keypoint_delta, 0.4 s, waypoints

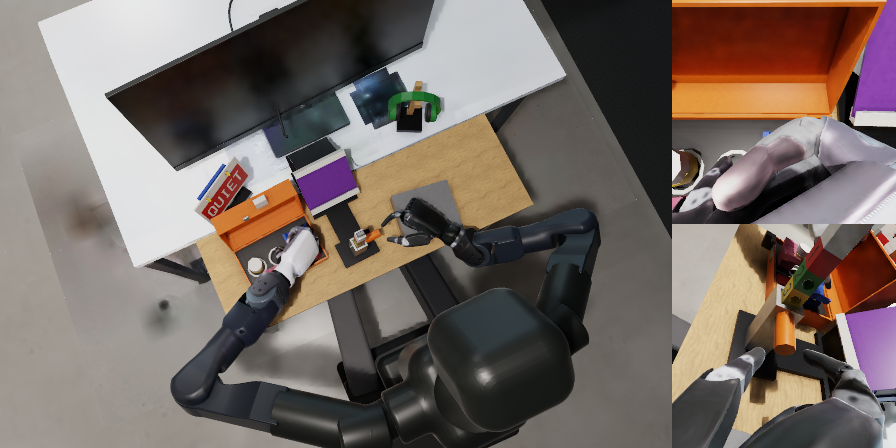R 123 1351 249, -88 44 -17, -40 -50 77, 32, tips 16 92 171, 17 140 186, 0 92 117, -19 97 120, -36 104 117. L -106 1358 233, -31 77 55, 88 1 48, 81, tips -8 74 167, -6 167 175, 10 97 113, 24 100 112, 41 104 109. Camera 1456, 0 98 20, 100 0 0

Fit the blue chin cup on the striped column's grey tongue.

R500500500503504494498497506t500500500i500500500m500500500 L505501512505498504495499500t500500500i500500500l500500500
